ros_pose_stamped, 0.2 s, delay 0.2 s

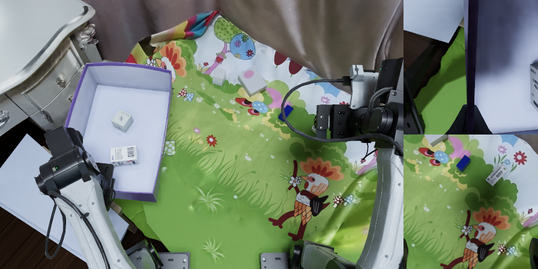R 269 -239 329, 49 0 -87, -2 -100 -1, 98. L 161 283 193, 12 5 -99, 99 -11 11, 3. Camera -33 51 928, 42 0 -91, -1 -100 -1
right_pose: {position: {x: 0.2691, y: -0.2388, z: 0.3286}, orientation: {x: -0.968, y: 0.012, z: -0.252, w: 0.004}}
right_gripper: {position: 0.0982}
left_pose: {position: {x: 0.1607, y: 0.2835, z: 0.1931}, orientation: {x: 0.742, y: 0.667, z: 0.060, w: 0.022}}
left_gripper: {position: 0.0034}

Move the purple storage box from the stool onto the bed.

right_pose: {position: {x: 0.2691, y: -0.2388, z: 0.3287}, orientation: {x: -0.968, y: 0.012, z: -0.252, w: 0.004}}
left_pose: {position: {x: 0.2098, y: 0.2490, z: 0.1771}, orientation: {x: 0.875, y: 0.480, z: 0.035, w: 0.039}}
left_gripper: {position: 0.0000}
